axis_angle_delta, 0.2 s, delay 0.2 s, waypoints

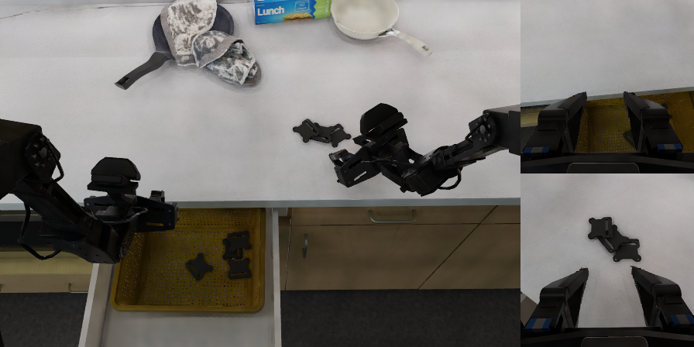R 498 -147 52, 68 40 -62, 55 -83 6, 58. L 383 233 88, 76 -6 -64, -10 -99 -3, 48. Camera -15 15 845, 50 1 -87, -1 -100 -2

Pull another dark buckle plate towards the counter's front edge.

right position: 2.9 2.9 -0.9; rotation: -0.70 -0.52 0.49 1.9; gripper: 5.9
left position: -0.4 4.4 0.5; rotation: -0.19 -0.08 0.98 4.6; gripper: 5.1
